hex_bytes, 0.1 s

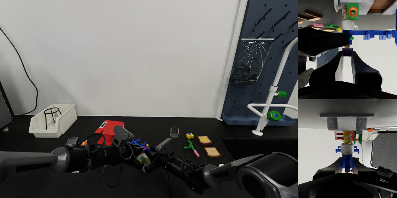R 2 442 475, -71 10 69, -70 0 -72, 20. L -39 408 447, 65 38 66, -71 0 70, 13. Camera 531, 0 39 92, 100 0 0

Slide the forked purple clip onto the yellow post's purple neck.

800800800800800800FFF7FD80080B800800800FFF
